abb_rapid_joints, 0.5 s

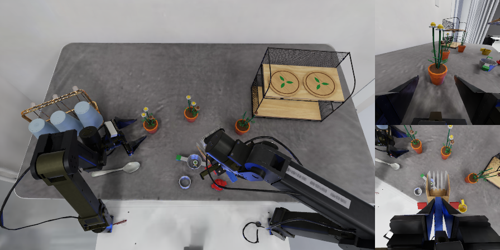R joints 59 75 81 -73 13 26, 184 -86 225, 34 20 -92, 51 -86 0, 14. L joints 11 111 26 63 67 22, 347 210 58, 53 -83 -18, -84 -54 1, 84. Camera -7 2 887, 41 1 -91, 1 -100 -1
T_ROB_R: MoveAbsJ [59.3,75.3,80.5,-72.5,13.1,25.7], vmax, fine, tool0;
T_ROB_R: g_MoveTo 14.1;
T_ROB_L: MoveAbsJ [10.8,111.4,25.7,63.4,66.9,21.9], vmax, fine, tool0;
T_ROB_L: g_MoveTo 84.5;

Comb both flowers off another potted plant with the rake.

T_ROB_R: MoveAbsJ [59.3,75.3,80.5,-72.6,13.1,25.6], vmax, fine, tool0;
T_ROB_R: g_MoveTo 0.0;
T_ROB_L: MoveAbsJ [4.0,116.4,28.2,70.6,60.3,16.7], vmax, fine, tool0;
T_ROB_L: g_MoveTo 84.9;
